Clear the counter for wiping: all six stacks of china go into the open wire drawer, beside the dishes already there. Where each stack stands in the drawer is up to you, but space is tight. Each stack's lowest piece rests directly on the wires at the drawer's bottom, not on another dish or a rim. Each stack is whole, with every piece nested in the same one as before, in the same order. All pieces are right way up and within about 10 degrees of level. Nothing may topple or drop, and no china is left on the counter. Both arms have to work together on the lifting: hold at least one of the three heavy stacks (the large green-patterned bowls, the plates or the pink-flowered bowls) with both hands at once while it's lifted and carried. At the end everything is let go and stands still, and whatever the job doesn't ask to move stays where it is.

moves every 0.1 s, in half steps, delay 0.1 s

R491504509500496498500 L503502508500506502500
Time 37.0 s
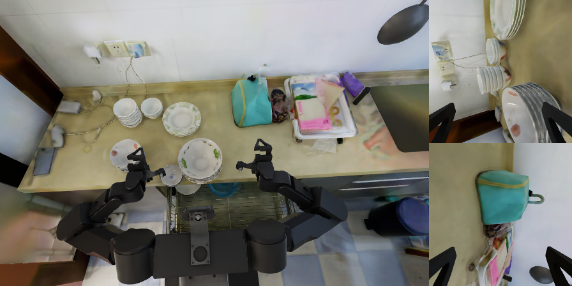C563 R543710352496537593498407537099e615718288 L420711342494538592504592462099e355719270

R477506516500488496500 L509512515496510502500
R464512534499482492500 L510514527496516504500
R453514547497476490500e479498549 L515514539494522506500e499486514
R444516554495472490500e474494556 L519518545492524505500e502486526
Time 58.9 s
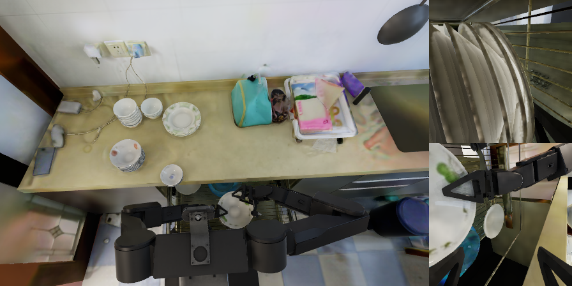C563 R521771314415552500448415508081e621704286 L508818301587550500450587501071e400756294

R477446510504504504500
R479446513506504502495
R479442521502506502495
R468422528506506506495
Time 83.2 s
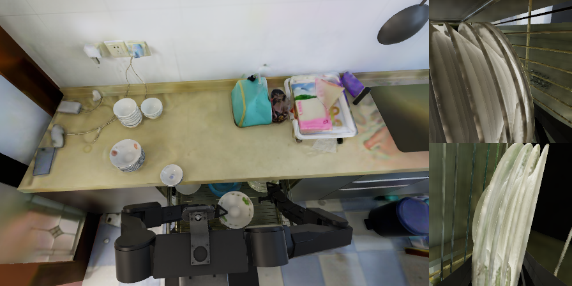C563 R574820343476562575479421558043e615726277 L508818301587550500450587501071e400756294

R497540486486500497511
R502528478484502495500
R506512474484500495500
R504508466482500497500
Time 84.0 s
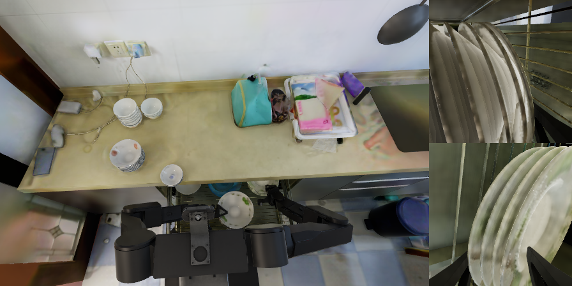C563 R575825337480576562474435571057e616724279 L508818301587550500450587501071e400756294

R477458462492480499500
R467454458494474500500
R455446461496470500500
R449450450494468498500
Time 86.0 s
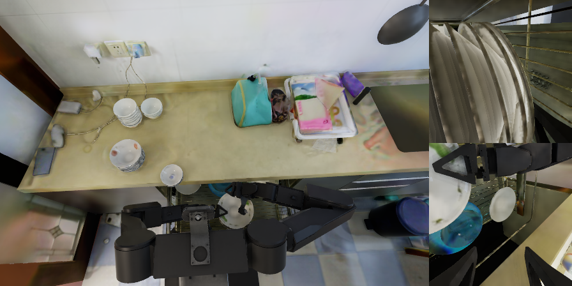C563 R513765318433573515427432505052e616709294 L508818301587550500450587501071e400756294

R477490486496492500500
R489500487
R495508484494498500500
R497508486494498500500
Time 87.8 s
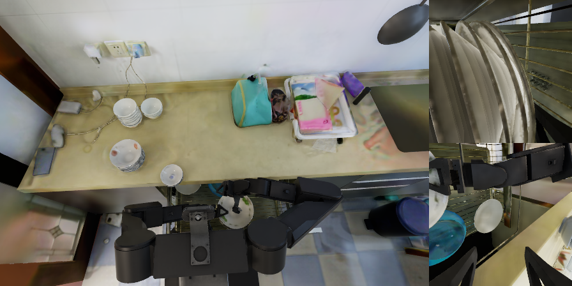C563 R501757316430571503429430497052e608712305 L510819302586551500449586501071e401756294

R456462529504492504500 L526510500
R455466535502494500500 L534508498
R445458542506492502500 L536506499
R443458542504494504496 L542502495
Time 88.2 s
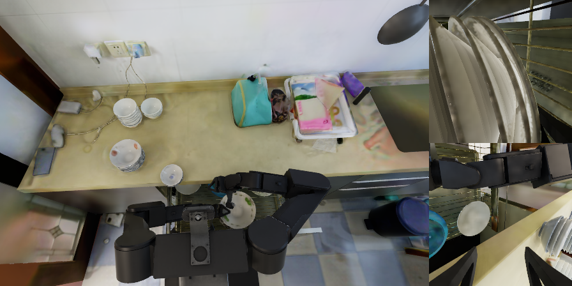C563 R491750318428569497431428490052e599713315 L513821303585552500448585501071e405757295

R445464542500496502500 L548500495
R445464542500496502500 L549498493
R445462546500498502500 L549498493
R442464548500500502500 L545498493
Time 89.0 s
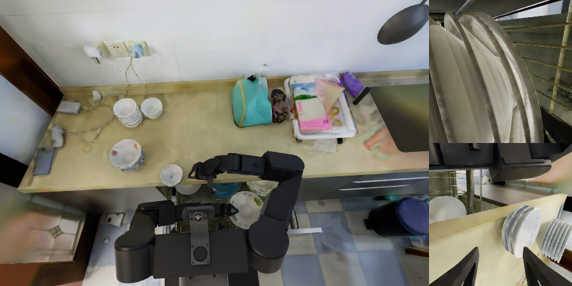C563 R468738328427568489433427487048e577710333 L525822304585553500447585502072e416760297

R459474535498504502500 L551496494
R468480534 L555498494
R478484529 L567496495
R491488519 L569496493
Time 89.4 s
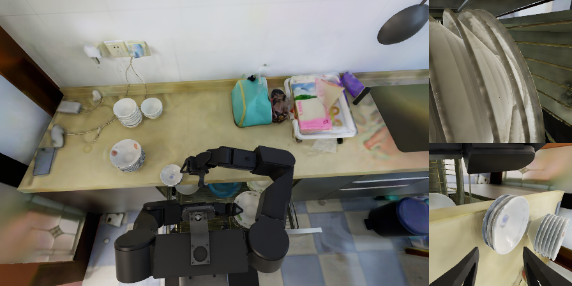C563 R460734333427567488434426489048e569708337 L532822305585553500447585502072e422761298

R503494514 L565496493
R503494514 L561498492
R503494514 L563496492
R503494514 L563496492
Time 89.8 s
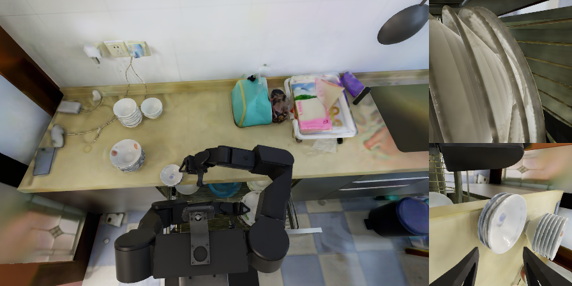C563 R460734333427567488434426489048e568708338 L541822306585553501447585502072e432761299

R503496512 L565496491
R503498508 L561498488
R502500504 L545498487
L539498485
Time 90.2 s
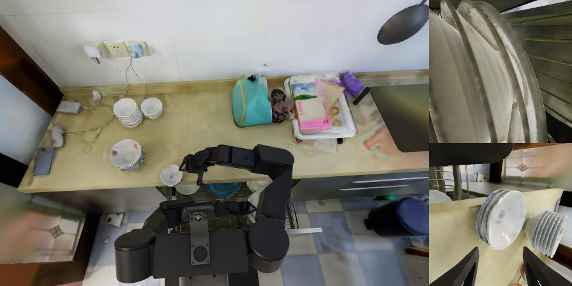C563 R460733334427567489434426489048e568707338 L550822307585553501447585502072e441761299

L537498487
L541496487
L539496485
L533496484
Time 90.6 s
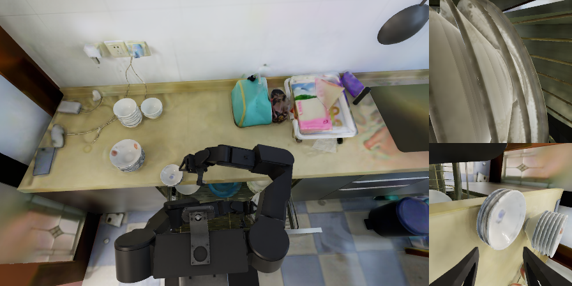C563 R460733334427567489434426489048e568707338 L555822307585553501447585502072e445761299

L531496484
L527496484
L527496484
L529496484
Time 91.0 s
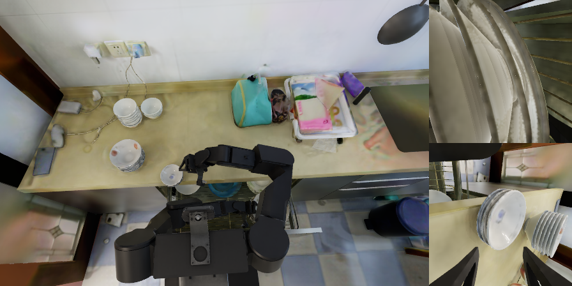C563 R460733334427567489434426489048e568707338 L557822308585553501447585502072e448761299

L527496484
L523496482
L517496481
L515496483
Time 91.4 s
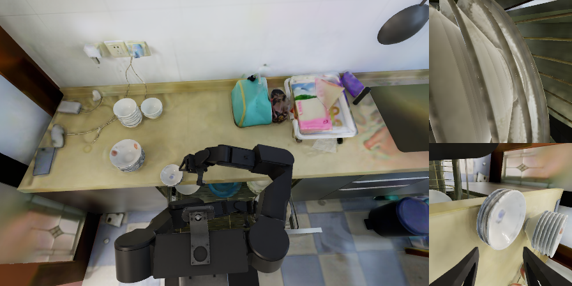C563 R460733334427567489434426489048e568707338 L559822308585553501447585502072e450760299

L515496483
L515496483
L513496483
L511496483
L509496485
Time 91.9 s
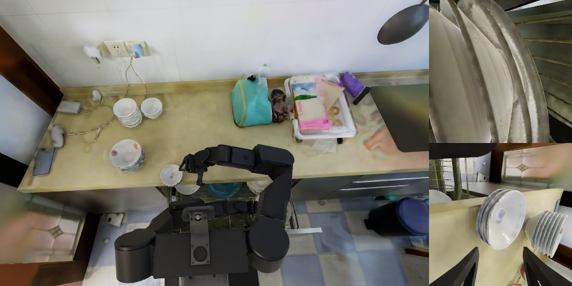C563 R460733334427567489434426489048e568707338 L560822307585553501447585501072e451760299

L509496487
L507498490
L504498494
L504498496
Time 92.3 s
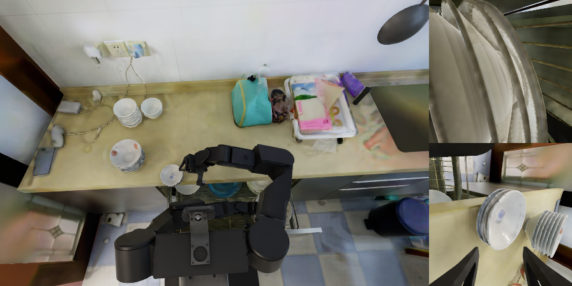C563 R460733334427567489434426489048e568707338 L560822306585553501447585501072e451761298

hold
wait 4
L500498500500500502519
L500498500500500502519
L500498500502500500512
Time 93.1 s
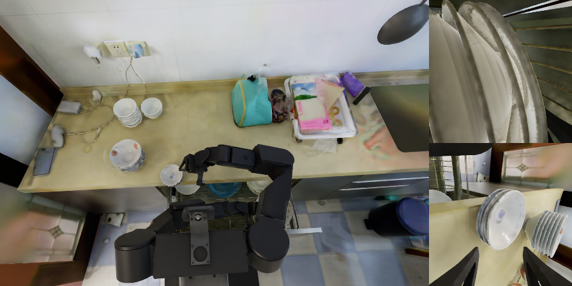C563 R460733334427567489434426489048e568707338 L561822306585553500447585501083e452761298

L498500504
L496502504
L494504504
L496502504
R498516500 L484490503500500506500
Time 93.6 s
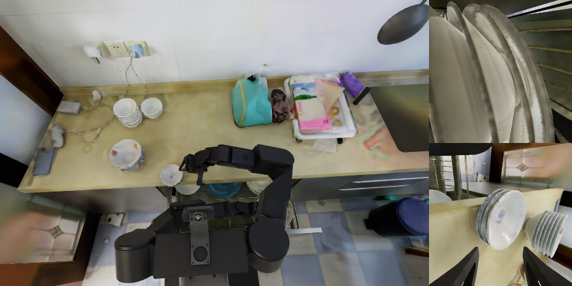C563 R460733334427567489434426489048e568708338 L562821305585552500448585501089e452761298

R496532498 L470480504499500510500
R492548497 L457456507501500510500
R491562491494502496500 L440450520505500514500
R493546491496502496500 L456456521506502506500
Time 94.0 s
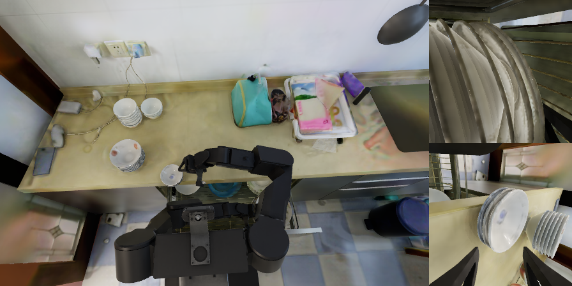C563 R459737335426566490434425489048e568709338 L556818302580560499440580499089e447761299

R486536493 L456458521506502496500
R477536490 L438468520504502498500
R477538486 L436480526
R481534487 L433480533506498500500
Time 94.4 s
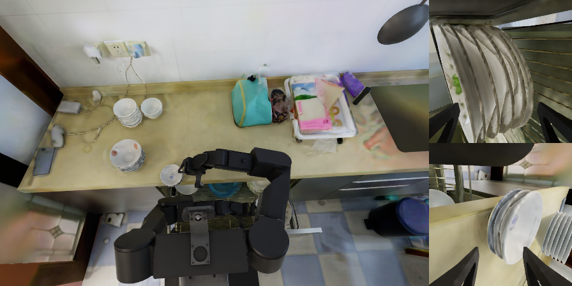C563 R457743335427567490434426490048e566712337 L548811303580560498440580502089e437759303

R480526493 L434470523506500496500
R479526490 L426464521506502496500
R483522489498498500495 L416472528506500500500
R491514489498498500495 L420468522506500498500
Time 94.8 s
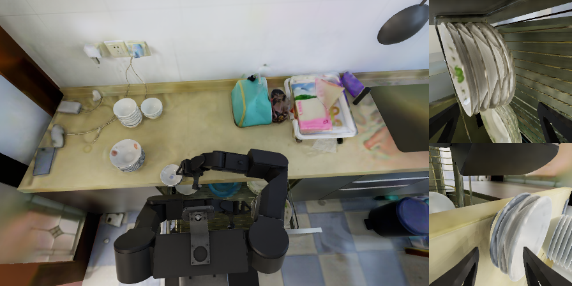C563 R454746334427567490433426490047e563715337 L536807304581559498441581505089e424757304

R494510494498498500492 L421464516506502498500
R494508494498498500492 L445476518e445472512
R496510494500500500492 L444476520
R495508492500498500492 L437474516506500498500
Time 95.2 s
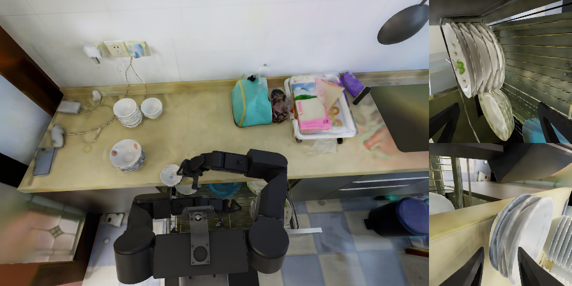C563 R454747334426567490434426491035e563715337 L524802305581558498442581507089e410752304

R497508490498498500492 L417472510
R496502496500498500492 L435488513
R498500498500500500492 L443480512
R498500500500500500492 L439470508
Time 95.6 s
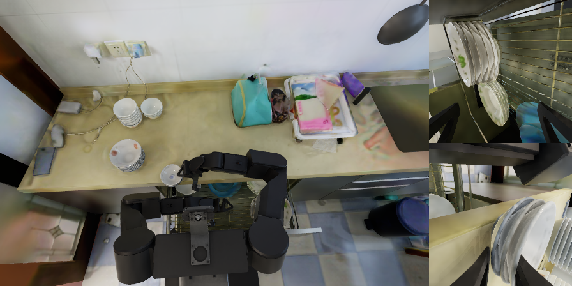C563 R453748333427567489434426490023e563716337 L513798305582558499443581508089e399748303

R498500498500500500492 L417468512506500502500
R500500500500500500493 L437482518506498504500
R500498498500500500494 L447476512
R500500500500500500495 L441470508504498500500
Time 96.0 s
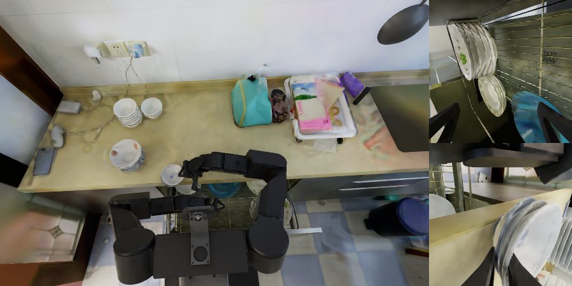C563 R453748333427567489433426490012e562716337 L502793305581558500442581509089e388742301

R500498498500500500495 L419466512506496502500
R500500500500500500495 L437480514504496504500e448452492
R500498500500500500495 L447472512e456454495
R500500500500500500506 L441466510506498502500
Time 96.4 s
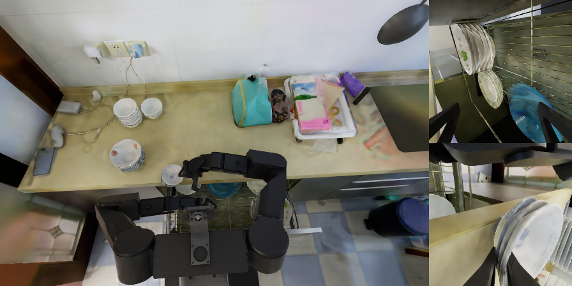C563 R453748333427567490433426490011e562716337 L491788305582558501442581509089e379735298

L417468508504496506500
L439478510502496506500
L449470512504496504500
L445462510504496502500
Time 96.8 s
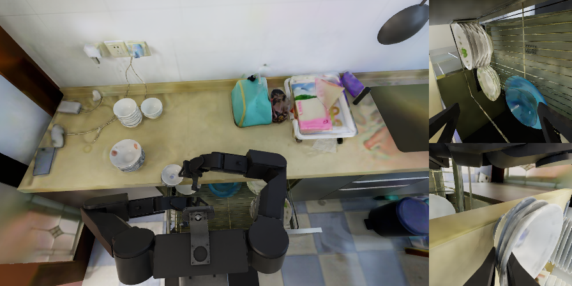C563 R453748333427567490433426490011e562716337 L481784304580560502440580508089e371728294

L423458513504494504500
L441472518504492504500
L451466519504494502500
L445458516504494502500
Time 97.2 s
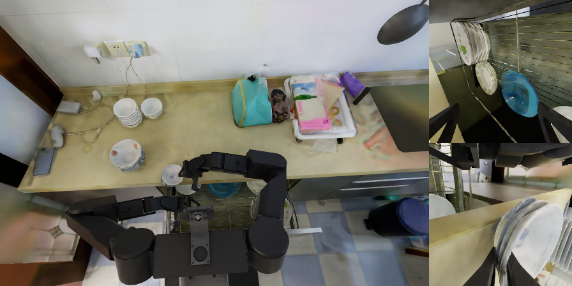C563 R453748333427567490433426490011e562716337 L470778303579561503439579507089e362718288

L424450523506490506500
L444466522504492506500
L453464519504494502500
L447456518504492502500
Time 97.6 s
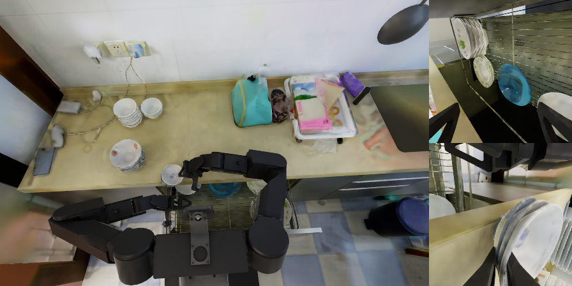C563 R453748333427567490433426490011e562716337 L461772304578562506438578504089e355709281

L424452525506488506500
L448466522506492504500
L456466523504492504500
L448458522502492502500
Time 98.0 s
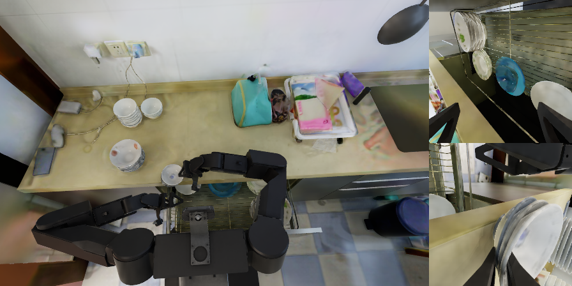C563 R453748333427567490433426490011e562716337 L451766305577563509436577501089e350700273

L428448531506488504500
L444468526506488506500
R500496500 L452466527506490504500
R500490500 L448458526502490502500
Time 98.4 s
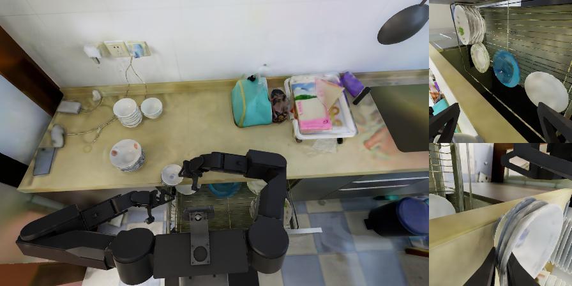C563 R453748333427567490433426490011e562716337 L442760307575565513435576497089e348692266

R500488500 L425450537506484506500
R500490500 L446468530506488506500
R500484502 L450468533504488504500
R500476502 L441462536502486502500
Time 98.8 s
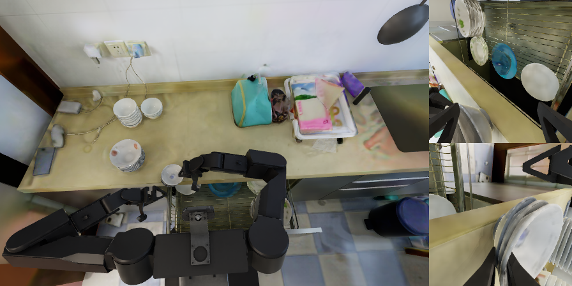C563 R453748333427568489433427491011e562715338 L434752309574565515435576493089e346684257

R500468504 L420454551506482506500
R498468504 L437470540506484506500
R496462504 L443468542506484504500
R494454502 L437464540502484502500
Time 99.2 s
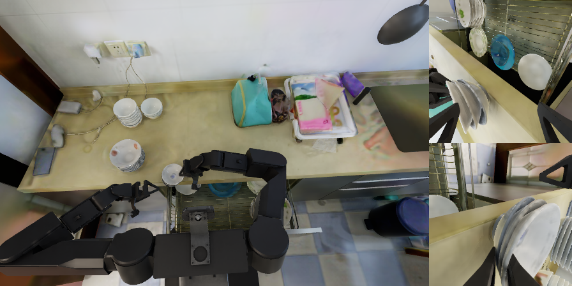C563 R454746334429569489431428493011e562714338 L426746313573566519435575488089e346679251

R492448499504498506500 L418454552506480504500
R492454499504498506500 L437468542504484504500
R496470500504498504500 L441468540504484502500
R496480500 L437460542502484500500
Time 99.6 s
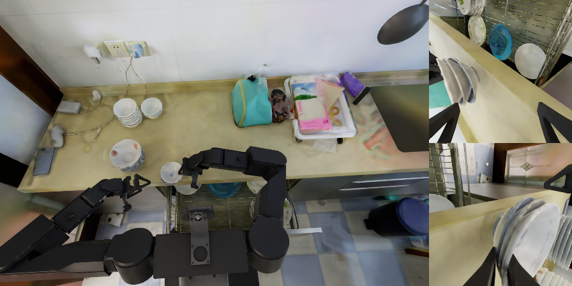C563 R454742334428569489431428493011e562712339 L417741319571566524437575482089e346676246

R496482500 L418454552506478502500
R496482500 L437464544506482502500
R496482500 L439466538504484502500
R496484500 L437460540504482500500
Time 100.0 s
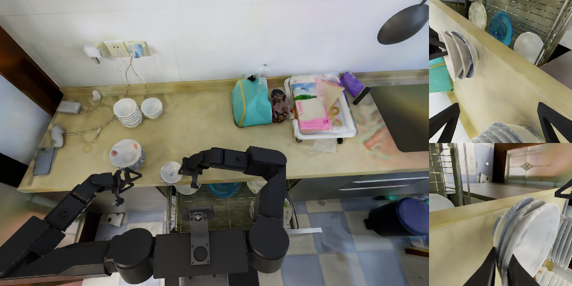C563 R454741334428569489432427492011e561712339 L408736324570566529439575476089e346675243

R498490498 L420450553506478500500
R498496498 L437462538504484500500
L437462538506482500500
L433458537504482498500
